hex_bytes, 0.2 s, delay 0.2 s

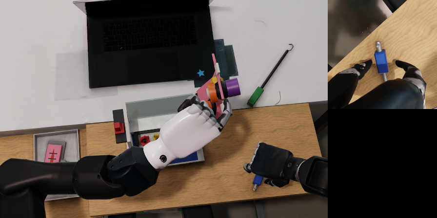R 246 1088 249, -1 100 -7, -83 3 56, 40, tips 10 89 163, 11 149 178, -5 100 117, -19 108 113, -38 117 111. L 97 782 323, 40 40 82, 79 -60 -9, 41, tips 10 97 159, 11 161 162, 26 112 111, 34 109 111, 57 108 108. Camera 1117, 0 93 37, 100 0 0

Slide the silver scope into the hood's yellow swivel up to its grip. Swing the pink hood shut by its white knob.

8087F880E80C8057FC6E68008008008008008008008008008008008008008008007F78347DD8A59968B6653800800800800800800800800800800800800800800800
